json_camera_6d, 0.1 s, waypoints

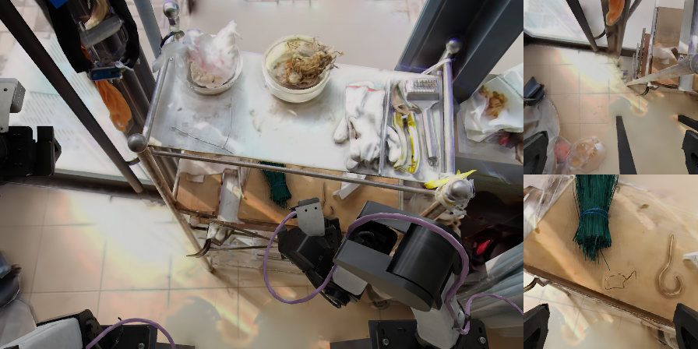R 93 112 979, -14 -40 91, 97 -22 6, 81. L -358 -36 662, -2 -6 100, 100 0 2, 90. Camera 792, 0 -37 -93
{"right": {"position": [0.093, 0.112, 0.979], "rotation": [-0.181, -0.889, -0.420, 0.973, -0.224, 0.056], "gripper": 0.081}, "left": {"position": [-0.358, -0.036, 0.662], "rotation": [0.001, -0.998, -0.063, 1.000, 0.000, 0.016], "gripper": 0.090}}

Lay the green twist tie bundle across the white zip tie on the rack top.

{"right": {"position": [0.085, 0.098, 0.989], "rotation": [-0.155, -0.870, -0.469, 0.974, -0.213, 0.073], "gripper": 0.080}, "left": {"position": [-0.358, -0.036, 0.662], "rotation": [0.001, -0.998, -0.063, 1.000, 0.000, 0.016], "gripper": 0.090}}
